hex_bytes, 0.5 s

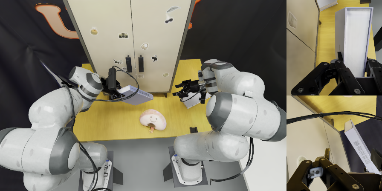R 198 932 557, -80 58 15, -35 -26 -90, 75. L -134 906 526, 61 78 13, 6 11 -99, 35. Camera 1313, -1 87 49, 100 1 0

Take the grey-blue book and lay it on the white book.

542A198316C696A45B231B218888F973E919740FFF
